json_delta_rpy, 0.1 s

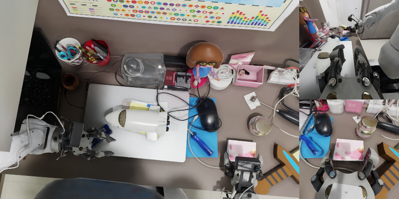R 282 -364 33, 90 -4 -43, -1 -100 7, 102. L 262 63 134, -3 -100 0, -100 3 0, 29. Camera 203 -59 1029, 23 2 -97, 9 -100 0

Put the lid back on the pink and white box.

{"right": {"position": {"x": 4.1, "y": 0.2, "z": 18.9}, "rotation": {"roll": -0.1, "pitch": -0.2, "yaw": 0.0}, "grip": 0.80}, "left": {"grip": 0.25}}
